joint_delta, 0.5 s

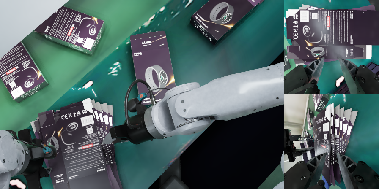R joints -74 -34 27 -117 129 2 -26, 312 -16 56, 36 65 -67, -33 -58 -74, 26. L joints 20 -47 5 -87 -3 13 -67, 389 133 50, -10 -18 -98, -88 48 0, 39. Camera 171 9 983, 18 -18 -97, -70 -71 0

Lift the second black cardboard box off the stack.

R498495497506495502503499 L503494501486500519503501
